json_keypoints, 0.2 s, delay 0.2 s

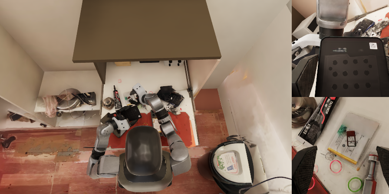R 379 52 78, 42 59 -69, 69 -70 -19, 65. L 251 46 163, 56 -80 -21, -72 -34 -61, 74. Camera -47 6 990, 42 -2 -90, -4 -100 1
{"right": {"points": [328.8, -18.7, 160.8, 349.3, 82.2, 85.8, 408.0, 22.4, 69.9]}, "left": {"points": [183.9, 142.9, 187.8, 217.1, 30.5, 134.5, 284.2, 62.2, 191.7]}}

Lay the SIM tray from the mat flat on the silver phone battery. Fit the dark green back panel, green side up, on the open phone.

{"right": {"points": [315.4, -67.3, 172.2, 315.7, 55.9, 129.3, 379.1, -4.5, 77.2]}, "left": {"points": [186.2, 120.0, 183.2, 215.3, 4.5, 139.7, 261.7, 20.5, 205.5]}}
